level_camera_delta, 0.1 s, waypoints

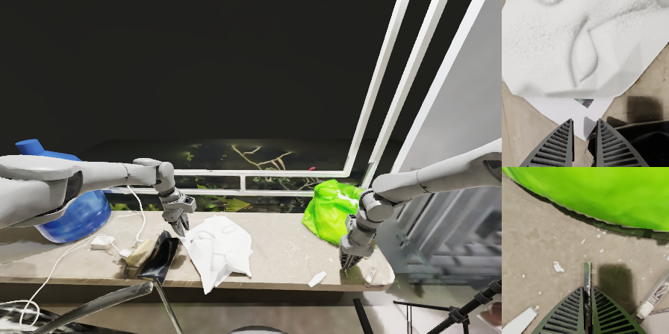R 385 703 407, 0 100 0, 98 0 -19, 8. L -308 660 542, 7 100 3, -18 4 -98, 30. Base. Camera 732, 0 50 86, 100 0 0

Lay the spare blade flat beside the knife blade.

R500488501501501500497 L500499500501501499501 B500500500
